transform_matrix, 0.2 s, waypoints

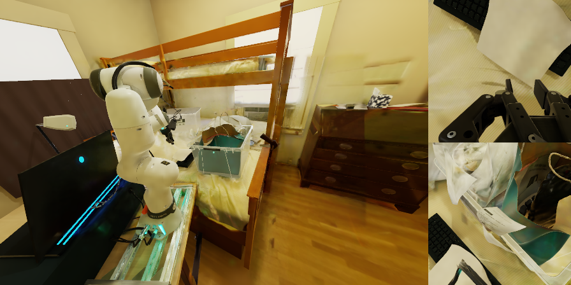R 554 124 201, 30 -11 -95, -94 -21 -28, 34. Camera -380 -303 661, 88 7 -46, 3 -100 -8
matrix: 0.164 -0.939 0.303 0.554 -0.972 -0.206 -0.110 0.124 0.166 -0.277 -0.947 0.201; gripper: 0.034

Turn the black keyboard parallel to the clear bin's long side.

matrix: 0.153 -0.930 0.334 0.599 -0.980 -0.186 -0.070 0.144 0.127 -0.316 -0.940 0.161; gripper: 0.008
